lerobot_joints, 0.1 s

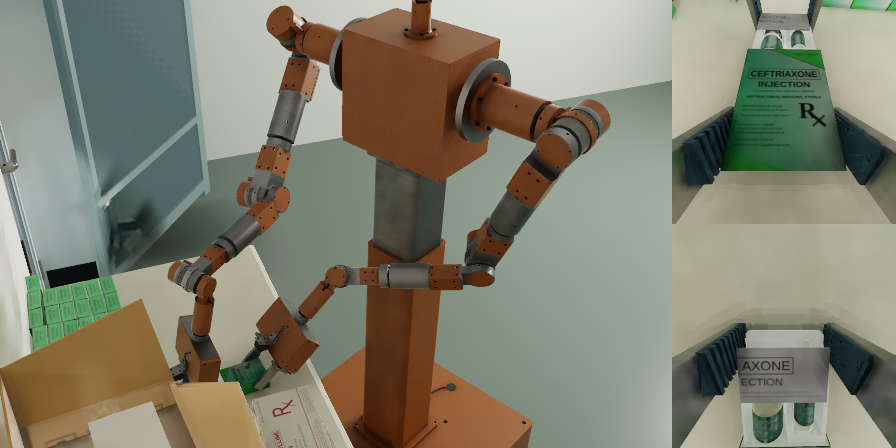R joints 134 -106 -90 -40 -19 75 34, 557 -141 20, 19 -8 -98, -37 -93 0, 59. L joints -82 -113 144 -66 56 48 -53, 421 -88 26, 66 -26 -70, -36 -93 0, 67. Torso joints 229. Base. Camera 1227 918 1303, -60 -56 -56, -68 73 0
{"right_j1.pos": 134.1, "right_j2.pos": -105.5, "right_j3.pos": -89.6, "right_j4.pos": -40.2, "right_j5.pos": -18.5, "right_j6.pos": 75.4, "right_j7.pos": 34.3, "right_grip.pos": 68, "left_j1.pos": -82.1, "left_j2.pos": -113.4, "left_j3.pos": 144.0, "left_j4.pos": -65.6, "left_j5.pos": 55.7, "left_j6.pos": 47.9, "left_j7.pos": -53.4, "left_grip.pos": 76, "t1.pos": 229.0, "forward.pos": 0.0, "left.pos": 0.0, "turn_left.pos": 0.0}

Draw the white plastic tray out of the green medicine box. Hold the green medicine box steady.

{"right_j1.pos": 135.8, "right_j2.pos": -104.9, "right_j3.pos": -89.0, "right_j4.pos": -37.7, "right_j5.pos": -18.2, "right_j6.pos": 74.5, "right_j7.pos": 34.2, "right_grip.pos": 65, "left_j1.pos": -82.1, "left_j2.pos": -113.4, "left_j3.pos": 144.0, "left_j4.pos": -65.6, "left_j5.pos": 55.7, "left_j6.pos": 47.9, "left_j7.pos": -53.4, "left_grip.pos": 74, "t1.pos": 229.0, "forward.pos": 0.0, "left.pos": 0.0, "turn_left.pos": 0.0}
